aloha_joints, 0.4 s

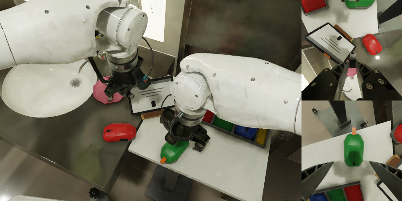R joints 39 -60 -45 -106 27 -3 62, 387 -107 70, 2 1 -100, 52 86 1, 85. L joints -36 -71 34 -82 -35 21 -75, 486 82 147, 13 6 -99, -88 47 -9, 17. Camera 85 -56 705, 56 8 -83, 15 -99 0
[-0.635, -1.231, 0.600, -1.429, -0.615, 0.362, -1.304, 0.20, 0.682, -1.052, -0.778, -1.844, 0.470, -0.058, 1.083, 0.99]

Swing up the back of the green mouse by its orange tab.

[-0.617, -1.222, 0.603, -1.398, -0.652, 0.367, -1.327, 0.00, 0.659, -1.095, -0.756, -1.844, 0.504, -0.014, 1.077, 1.00]
